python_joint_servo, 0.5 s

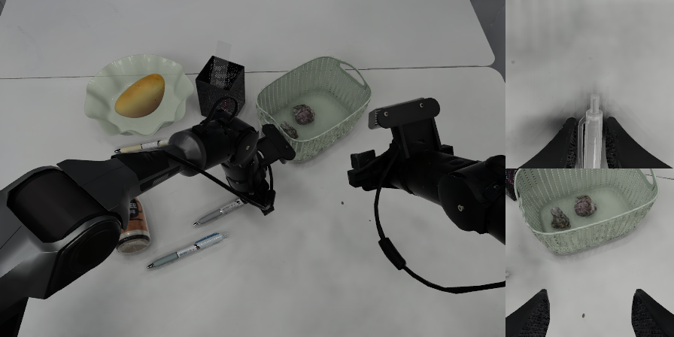R joints 18 81 -44 -3 15 3, 352 -194 178, 66 20 -73, 29 -96 0, 53. L joints -40 133 -99 -2 49 19, 373 -11 14, 9 -14 -99, -85 -53 0, 18. Camera 22 -14 695, 51 0 -86, 1 -100 0
right.servo_j([0.313, 1.417, -0.775, -0.050, 0.259, 0.053])
right.gripper.move(0.053)
left.servo_j([-0.703, 2.326, -1.721, -0.033, 0.851, 0.339])
left.gripper.move(0.018)

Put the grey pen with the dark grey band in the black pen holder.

right.gripper.move(0.054)
left.servo_j([-0.687, 2.225, -1.682, -0.029, 0.849, 0.318])
left.gripper.move(0.000)
